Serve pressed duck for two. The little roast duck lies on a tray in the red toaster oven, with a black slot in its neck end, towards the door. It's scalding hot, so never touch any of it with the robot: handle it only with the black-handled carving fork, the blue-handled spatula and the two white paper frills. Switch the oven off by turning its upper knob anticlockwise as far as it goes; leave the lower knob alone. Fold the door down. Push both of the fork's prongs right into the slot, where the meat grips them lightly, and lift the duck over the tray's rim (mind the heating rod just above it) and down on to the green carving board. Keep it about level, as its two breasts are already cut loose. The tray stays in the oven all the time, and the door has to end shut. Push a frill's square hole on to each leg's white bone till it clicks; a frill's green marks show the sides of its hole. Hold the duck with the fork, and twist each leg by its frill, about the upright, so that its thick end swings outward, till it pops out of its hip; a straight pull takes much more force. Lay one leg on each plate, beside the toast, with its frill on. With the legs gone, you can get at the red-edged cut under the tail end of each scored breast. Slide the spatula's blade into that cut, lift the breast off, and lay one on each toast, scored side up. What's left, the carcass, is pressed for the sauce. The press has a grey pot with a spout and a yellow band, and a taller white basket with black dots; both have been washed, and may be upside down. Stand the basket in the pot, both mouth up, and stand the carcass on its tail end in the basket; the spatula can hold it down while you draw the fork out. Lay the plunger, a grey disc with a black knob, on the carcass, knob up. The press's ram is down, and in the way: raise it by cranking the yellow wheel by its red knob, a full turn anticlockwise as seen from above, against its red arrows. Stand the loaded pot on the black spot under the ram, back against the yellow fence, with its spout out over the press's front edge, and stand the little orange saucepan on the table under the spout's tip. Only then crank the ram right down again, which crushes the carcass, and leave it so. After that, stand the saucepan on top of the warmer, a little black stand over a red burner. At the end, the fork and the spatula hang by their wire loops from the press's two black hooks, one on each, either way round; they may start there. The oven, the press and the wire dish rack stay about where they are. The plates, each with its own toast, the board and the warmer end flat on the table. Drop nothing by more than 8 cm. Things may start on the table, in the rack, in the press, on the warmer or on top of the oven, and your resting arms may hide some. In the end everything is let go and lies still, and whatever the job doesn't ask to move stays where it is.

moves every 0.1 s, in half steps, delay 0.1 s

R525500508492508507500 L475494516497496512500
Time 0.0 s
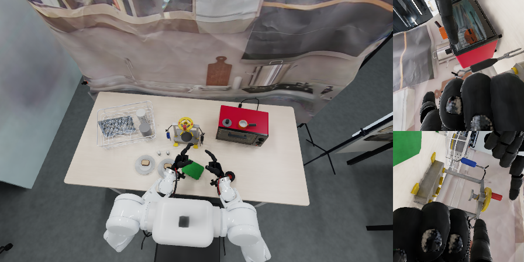C562 R513790346410459517497467406089e570765232 L500775350597477502503522598091e411765249

R549502514487516513500 L450488530494492523500
R547500513489514511500 L448480530495492520500
R547500513487514511494 L450482528495494520500
R555498516485516515494 L444486532494492525500
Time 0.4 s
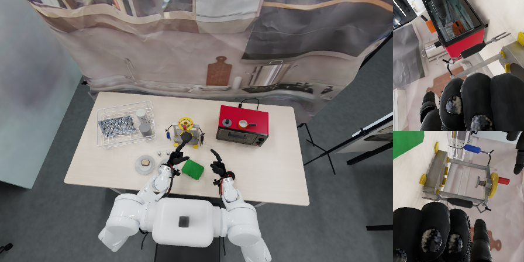C562 R521791349416454529491459409087e570764230 L492773355599491507496526596091e405763249

R547498513489514511500 L450486530496492522500
R547498513489514511492 L452486528495492520500
R555498516485518515492 L444488532494492525500
R547498515489516511500 L452488530495494520500
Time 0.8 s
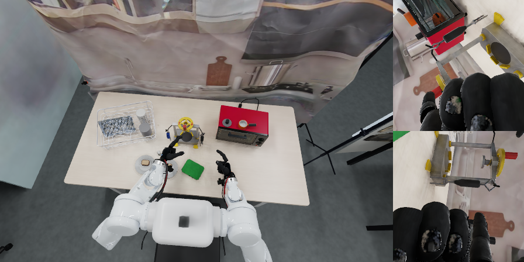C562 R532792352425450543485448416077e570763228 L481772361599508513485530594091e399760251

R547496515489516511492 L452490532496494522500
R555496516485518515492 L444496534494492527500
R547496513489514513500 L450492530498492522500
R547496515489514513493 L452496530495492520500
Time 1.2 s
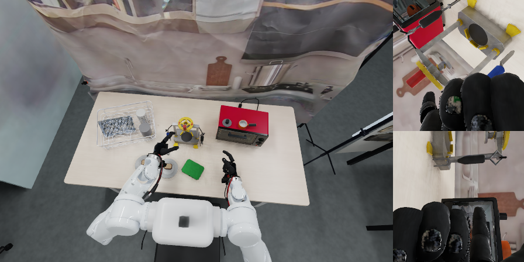C562 R542792355436449557481439423067e570762227 L470771368595526517475531592091e393757256

R555498518485518515492 L444502534494492525500
R547494515489516511500 L452498532498494522500
R545494515489516511492 L452502530496494522500
R553498516487518513492 L444508534492492527500
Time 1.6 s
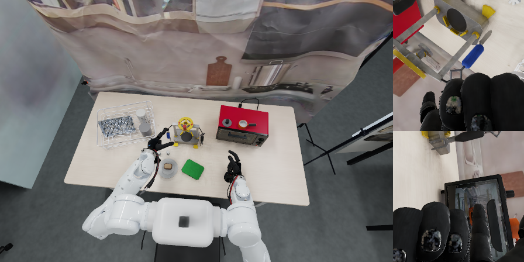C562 R552792358447450568479430432056e569762226 L460772373589541521466530589091e389754261

R547496515489514511500 L450504532496492522500
R549494516489514513493 L452508530495492520500
R556492520487518515492 L446518532492492525500
R549492516491516511500 L452514530494494523500
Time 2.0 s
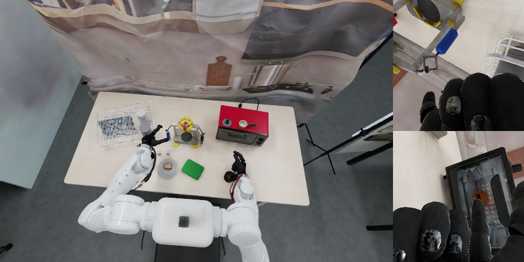C562 R563793361461453579479421443044e568763227 L449774380579556523456527585091e384750268

R547492517491516511493 L454516529494494523500
R553496518487518513492 L446522532492492525500
R547490519489514511500 L450518530494492523500
R549490518489514511493 L452520530494492523500e500494528
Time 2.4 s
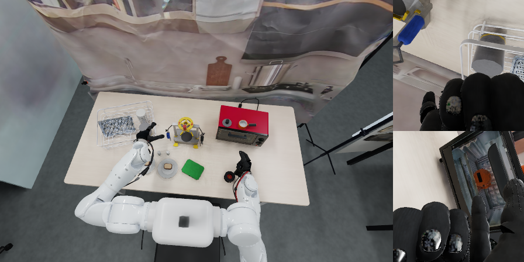C562 R573793364474458587481414453034e567765229 L439777386567570524447523582091e381746275

R556492520487518513493 L448524532494492525500e504496530
R549492518491516513500 L454524529493492521500
R547492519491516513500 L452526528491492521500
R555498518487518513500 L446530532492492525500
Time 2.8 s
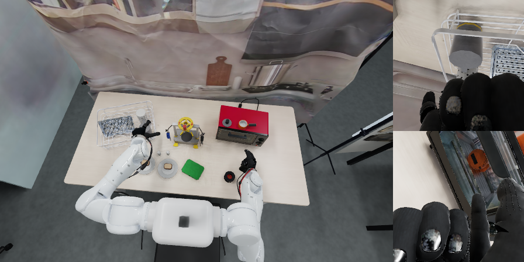C562 R582793367486464592484409462027e565767233 L430781391556579525440518578091e381744281

R553498516487516511500 L448528530494492523500
R553498516489516511500 L450532528494492523500e516508525
R553500518487516513500 L448534530492492525500e522514524
R551500516489516513500 L458534527491494519500
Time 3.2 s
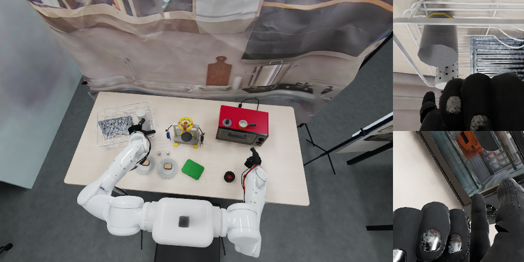C562 R593793370501474597489404474027e564770241 L418787398537590523432509573091e382743287

R533496512494510506500 L475520518497496510500
R525500508494508506500e515498517 L479518514497496510500
R525502508492508507500e521496517 L479520514497496512500
R525502508492508505500 L477520514497496510500e521518509
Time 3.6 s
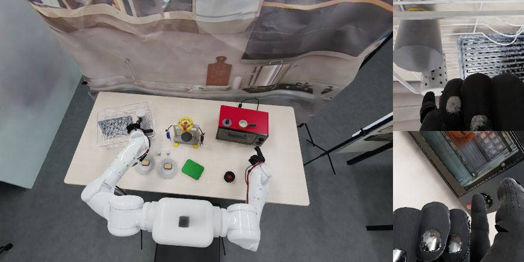C562 R599793372509479597493402479027e564771247 L413791402529593522430505571091e385744291

R519502507494506504500 L483518509497498508500e522522502
R516500505496504504500e519496509 L486514507496496504500
R514500505498504504500e524492504 L486510507496496504500
R512504503496504502500 L490508507498498504500
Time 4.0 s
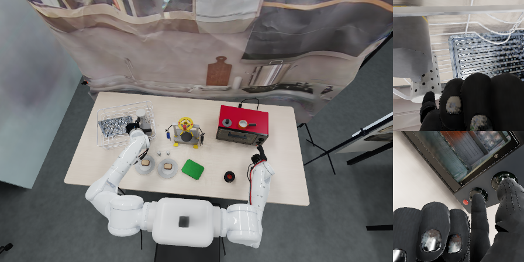C562 R604792373515483597496401483027e566771251 L408794404522596520428502569091e388747292

R508506503 L490510505498500504500e516516501
R510502505496502502500 L492510505498500506500e518518499
R510502503496504502500e524492502 L492512505
R508500501e524490496 L494506502
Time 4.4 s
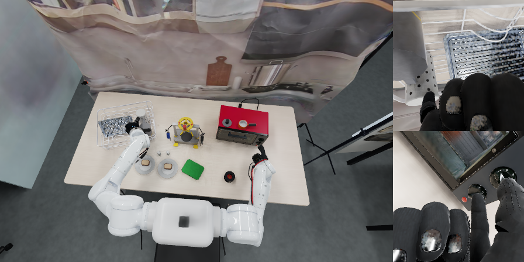C562 R606793374517486597498401486027e568770252 L406796406518596519427500569091e390749293

R502504498
R498506498
R500504498
R500504500
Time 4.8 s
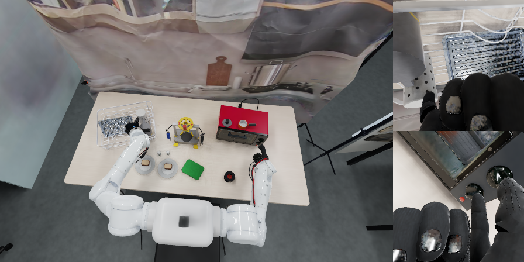C562 R606793374518486597497401486027e571769252 L406796406518596519427500568091e391749293

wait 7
R502500504500500502500
R503500510
R503500508
R501500510500500502494e520492503
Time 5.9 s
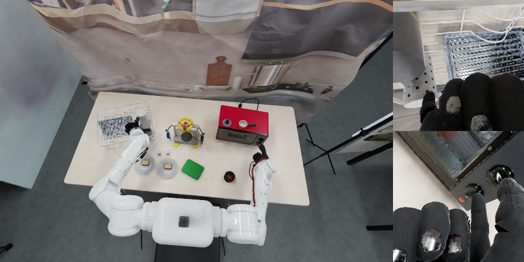C562 R607793375518486597498401486027e572769253 L406796406518596519427500568091e391749293

R503502512500500504494e524490504
R503502508
R501502508500498502500
R503500512502500504500
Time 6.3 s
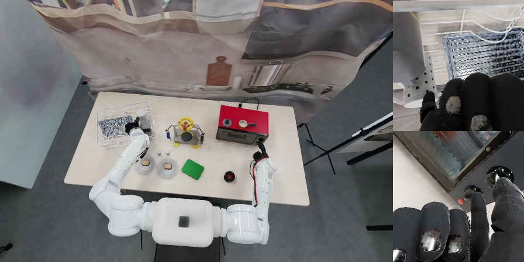C562 R607793377518487597500401486021e575768254 L406796406518596519427500568091e391749293

R503498510
R501500510e516492505
R499500512500498504500e519490507
R501500508
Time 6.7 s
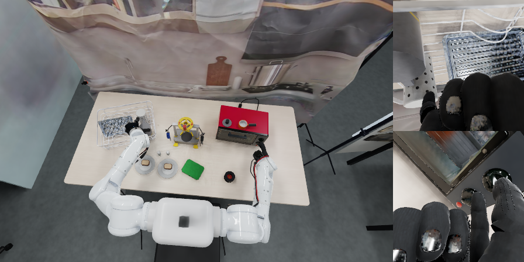C562 R608793379519486597502401485021e576767255 L406796406518596519427500568091e391749293

R501500508
R501502508
R501500510
R501500510
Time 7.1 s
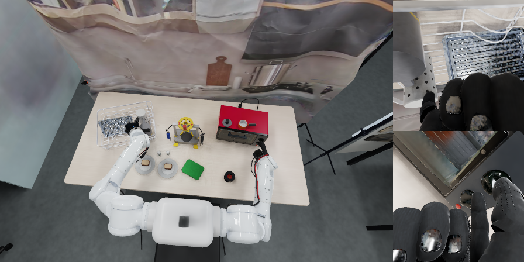C562 R608793381518486597503401486021e577766257 L406796406518596519427500568091e391749293

R501498510
R501500510e513494507
R501500512e513492507
R501500510
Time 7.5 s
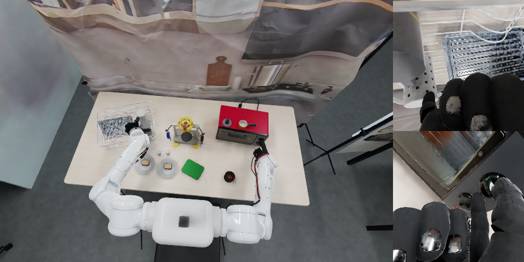C562 R608793383518486597503401486021e578766258 L406796406518596519427500568091e391749293

R499500510
R500500500
R500500500500500500500
hold
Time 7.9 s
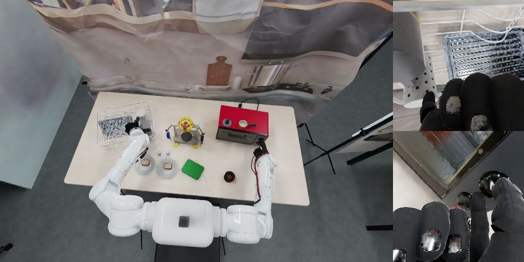C562 R609794383518487597503401486020e579765259 L406796406518596519427500568091e391749293

hold
hold
hold
R500498500500500500495
R504496502502500500495
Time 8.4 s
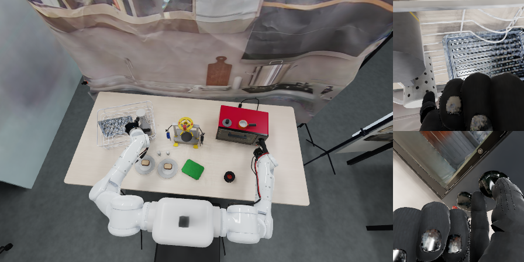C562 R609794383519487597503401486019e579765259 L406796406518596519427500568091e391749293

R506494502502500500493
R508496499502500500494
R506496500502500500495
R504500500500500500495
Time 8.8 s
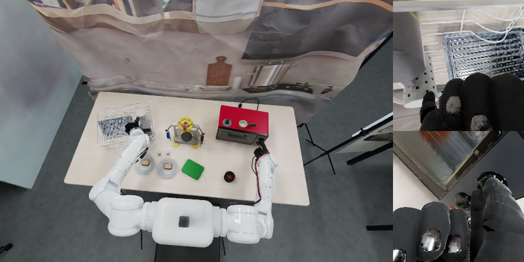C562 R610793384518486597503401485006e580765259 L406796406518596519427500568091e391749293

hold
hold
R502498500497500484500
R502496500496500470506
R500496500495500464500
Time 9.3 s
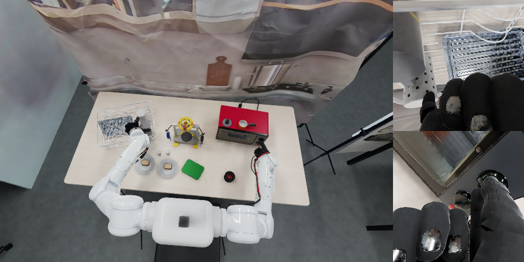C562 R610793384517487598496401487004e580765259 L406796406518596519427500568091e391749293

R498496500493500462500
R498496500493500462500
R498496500493500464500
R498496500493500464500
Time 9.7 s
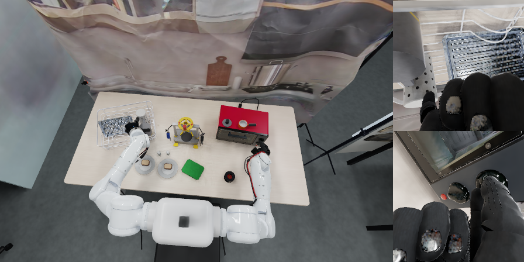C562 R610793384514487598473404491004e581764259 L406796406518596519427500568091e391749293

R496496500493500462500
R496496500493500462500
R496496500493500464500
R496496502493498464500
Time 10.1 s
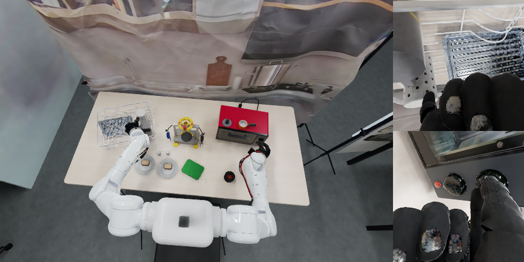C562 R610792383511489599445416496003e582764260 L406796406518596519427500568091e391749293

R496496502495498464500
R496496502495500464500
R494498502493500464500
R494498502493500464500
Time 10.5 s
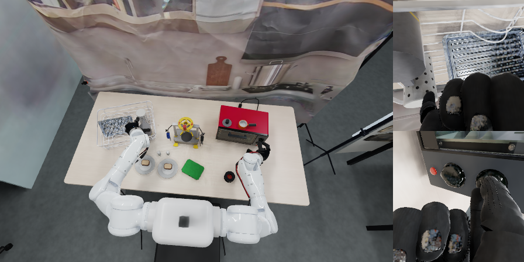C562 R610792383508491599425433500003e583763262 L406796406518596519427500568091e391749293

R494498502493498464500
R494498502493498464500
R494498502495500464500
R494498502495500462500
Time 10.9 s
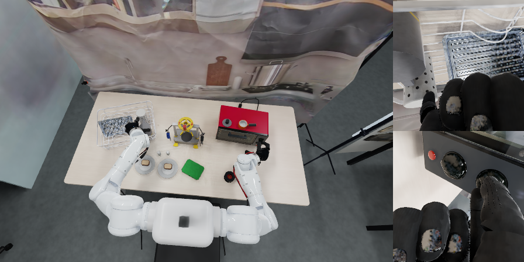C562 R609792383506494600411455503003e583763265 L406796406518596519427500568091e391749293

R494498502493500464500
R494500502493498464500e478512508
R494500502493498464500e475514508
R496500502494500466500
